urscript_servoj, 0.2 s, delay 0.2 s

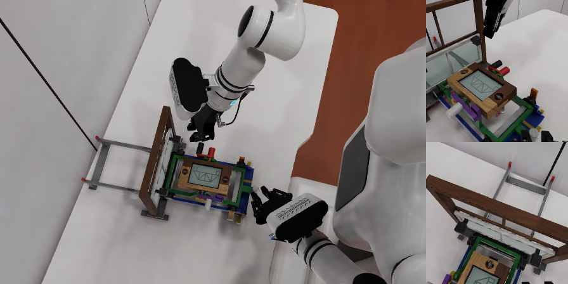R joints 75 79 29 102 62 -61 -116, 362 -54 157, 32 18 -93, 50 -87 0, 19. L joints -40 -102 25 -124 40 86 77, 193 20 95, 56 -52 -64, -68 -73 -1, 18. Camera 227 260 949, 11 -36 -93, -96 -29 0
servoj([1.3077, 1.3818, 0.5068, 1.7863, 1.0908, -1.0716, -2.0323]) # right
rq_move(175) # right
servoj([-0.7013, -1.7727, 0.4392, -2.1583, 0.6905, 1.5024, 1.3458]) # left
rq_move(180) # left

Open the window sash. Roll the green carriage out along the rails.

servoj([1.3961, 1.4977, 0.5398, 1.6536, 1.1014, -1.2084, -1.7885]) # right
rq_move(177) # right
servoj([-0.7025, -1.7729, 0.4371, -2.1594, 0.6947, 1.5015, 1.3444]) # left
